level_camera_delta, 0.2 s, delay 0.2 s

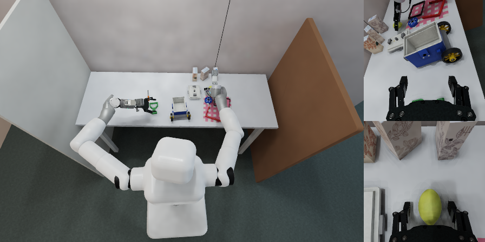R 234 1222 919, 2 77 64, 100 0 -3, 64. L -176 1103 694, 88 43 21, 0 45 -89, 70. Camera 1245, 1 89 46, 100 -1 0

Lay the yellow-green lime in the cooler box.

R500500500501500500445 L500500500500500500501
